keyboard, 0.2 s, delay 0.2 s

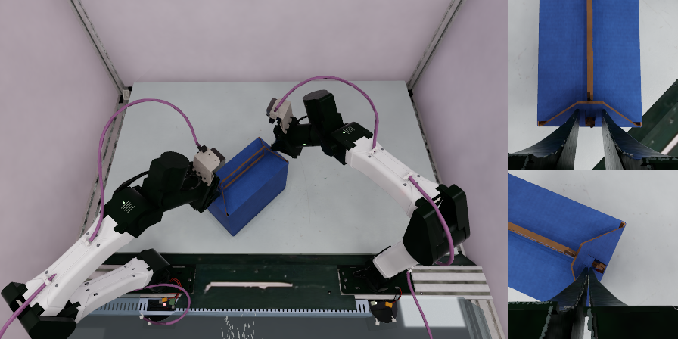R 35 726 483, -79 53 31, 37 1 93, 0. L -121 725 350, 59 59 55, 69 -1 -73, 21. Camera 941, -2 87 49, 100 3 0

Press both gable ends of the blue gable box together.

L> s1
